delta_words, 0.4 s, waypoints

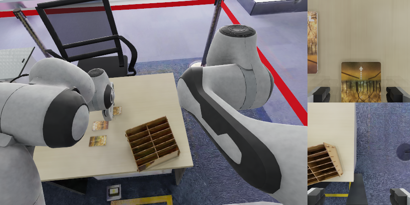R 166 468 317, 2 100 1, 100 -2 9, 78. L -264 754 511, 0 100 0, -8 0 100, 67. Camera 777, -3 81 59, 100 4 0

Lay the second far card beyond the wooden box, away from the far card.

L left 35 up 38 near 58 tipaway 0 open 4
